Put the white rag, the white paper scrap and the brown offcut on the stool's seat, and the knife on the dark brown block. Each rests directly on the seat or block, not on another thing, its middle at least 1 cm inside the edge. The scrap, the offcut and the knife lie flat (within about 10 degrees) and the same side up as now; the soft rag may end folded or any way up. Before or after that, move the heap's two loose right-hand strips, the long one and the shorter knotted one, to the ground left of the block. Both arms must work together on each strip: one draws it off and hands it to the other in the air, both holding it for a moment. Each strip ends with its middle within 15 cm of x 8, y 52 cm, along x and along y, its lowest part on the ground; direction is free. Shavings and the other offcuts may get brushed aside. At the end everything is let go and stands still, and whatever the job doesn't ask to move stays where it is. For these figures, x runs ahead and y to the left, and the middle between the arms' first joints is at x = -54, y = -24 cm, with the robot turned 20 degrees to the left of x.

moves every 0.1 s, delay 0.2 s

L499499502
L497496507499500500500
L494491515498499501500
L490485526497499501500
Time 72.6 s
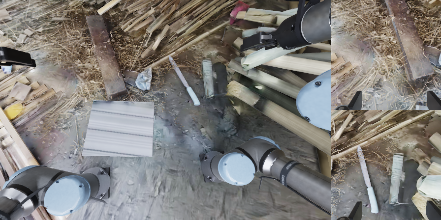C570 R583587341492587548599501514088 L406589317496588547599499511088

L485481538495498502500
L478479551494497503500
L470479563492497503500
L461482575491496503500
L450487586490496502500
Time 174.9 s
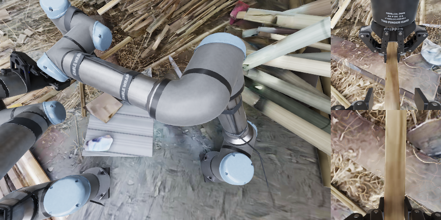C570 R425651369494599514579513440029 L408635344541561567579514440060

hold
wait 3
L505508511
L517526532
L530545552
L535550556
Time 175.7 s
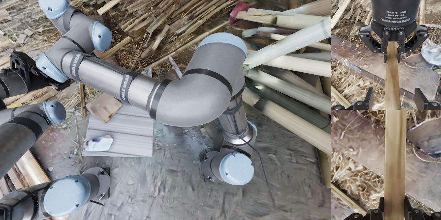C570 R425650369494599514579514440029 L409636345541561567579514440060

L529541544
L521528529
L512515516
L506507508
L503503504
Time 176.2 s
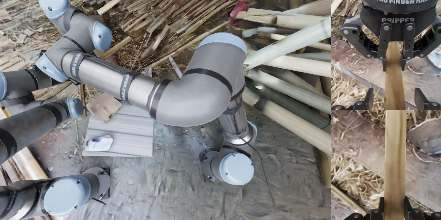C570 R425650369494599514579514440029 L417648358541562567579514440060

L501501502
hold
hold
L500499500500500500460
L500498500500500500460
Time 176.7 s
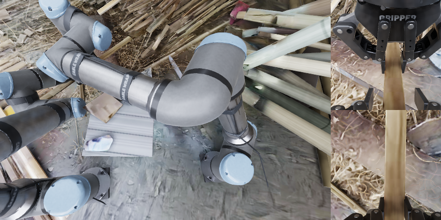C570 R425650369494599514579514440029 L418648359541561567579514440060

L500498500500500500460
L500498499
L500498499500500500460
L500498499500500500463
L500499499500500500471
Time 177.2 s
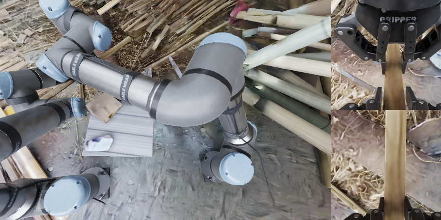C570 R425650369494599514579514440029 L418648359541561567579514440029

L500499500501500500471
L500499500501500500471
R502494501500500500540
R503489501500500500540
R504483501500500500540
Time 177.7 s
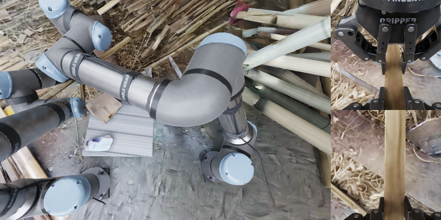C570 R425650369494599514579514440029 L418648359541561568579514440029

R505478501500500500540
R505475501500500501536 L499503500
R505476501500500500519 L499503500
R504482501 L500502500
R503487501
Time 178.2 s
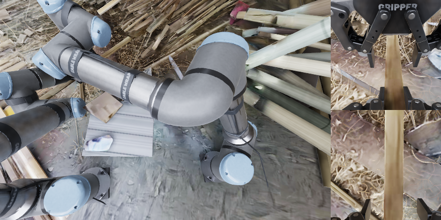C570 R426645369494599514579514440069 L418647359541561568579514440029

R502492500
R501495500
R501497500
hold
hold
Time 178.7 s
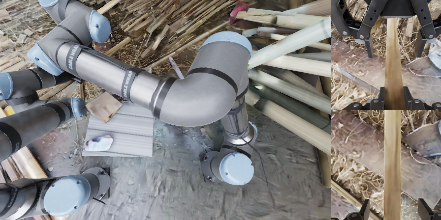C570 R426642369494599514579513440070 L418648359541561568579514440029

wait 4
R502502501
R509501504500498500500
R520502508500495499500
R534502513500492498500
R549503517499488497500
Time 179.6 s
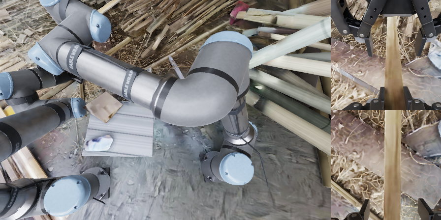C570 R428642370494599514579513441070 L418648359541561568579514440029

R564504521499485496500
R578505523499482495500
R591507523499479495500
R602509522498476495500
R612512518498474495500
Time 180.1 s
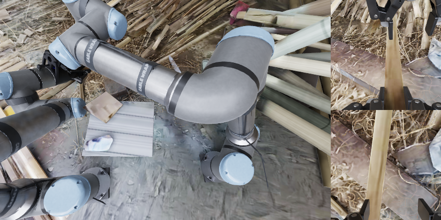C570 R448644376496599512589509455070 L418648359541561568579514440029

R620514513497472495500
R626516507497471495500
R629518500497470495500
R599515497498477496500
R600516492497477496500
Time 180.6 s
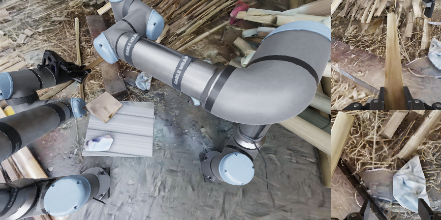C570 R480647380498600509598504479070 L418648359541561568579514440029

R601518486497476497500
R609521480497474497500
R613523473496473497500
R612525467496473498500
R607525463496474498500
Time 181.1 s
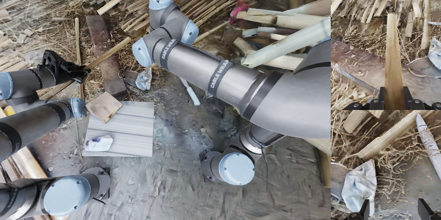C570 R512653376500600506600500505070 L418648359541561568579514440029

R598525460496475499500
R588524460497477499500
R576522462497479500500
R564520465498483500500
R550516471498486500500
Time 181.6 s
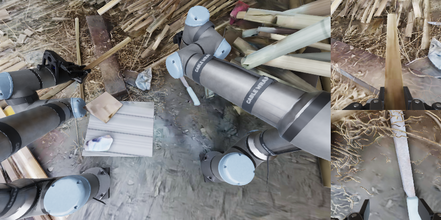C570 R542660365500600502595499530070 L418648359541561568579514440029

R536512478499490500500
R522507486499494500500
R512504492499496500500
R506502496
R503501498
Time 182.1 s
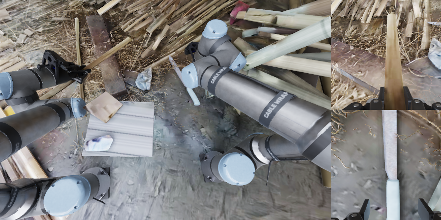C570 R554664358500600500591500541070 L418648359541561568579514440029

hold
hold
hold
L494502506499497500490
L478507522499490499490
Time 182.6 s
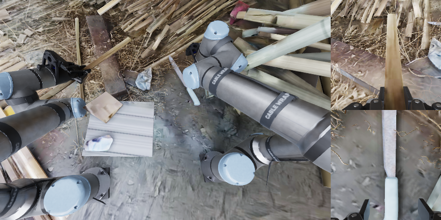C570 R555664357500600500591500542070 L418648359540561568579514440029

L453514544498478498490
L426521567499466496490
L400530583500454494490
L415525568500462495490
L402530569503456494490
L395533564505454492490
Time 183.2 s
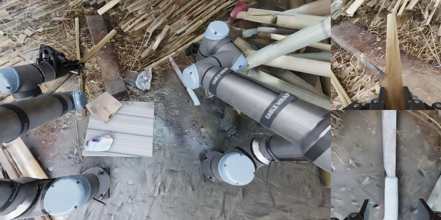C570 R555664357500600500591500542070 L399654376521561576593511466029

L389536560508451491490
L412528545507462493490
L421526535508466493490
L440520524507474495490
L459514516505482496490
